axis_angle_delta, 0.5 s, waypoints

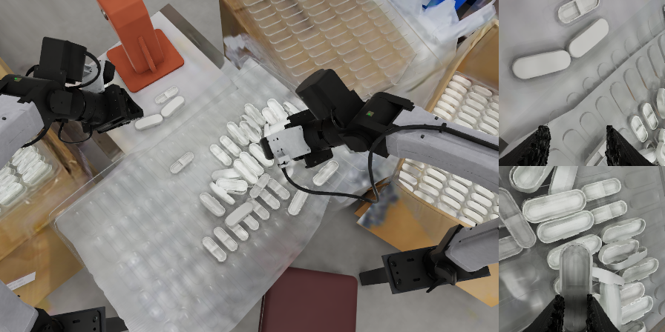R 279 -121 122, 23 48 -85, 91 20 36, 18. L 404 181 119, 21 -47 -85, -1 -88 48, 39. Camera -1 0 830, 33 -6 -94, -17 -99 0

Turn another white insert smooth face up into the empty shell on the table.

right position: 2.4 5.5 3.5; rotation: 0.64 -0.74 0.20 30.3; gripper: 1.4
left position: -4.3 -6.2 4.4; rotation: -0.95 0.30 0.11 28.5; gripper: 4.2
